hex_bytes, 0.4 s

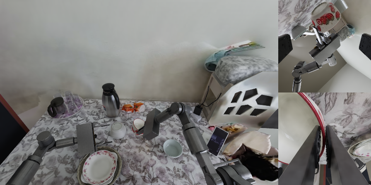R 2 704 511, -56 81 15, -19 5 -98, 6. L -180 682 485, 95 7 30, -20 -62 76, 94. Base. Camera 798, 0 61 80, 100 0 0

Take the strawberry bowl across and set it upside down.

74D88D76F7EB549A80FFF81284B91382B81097B006800800800
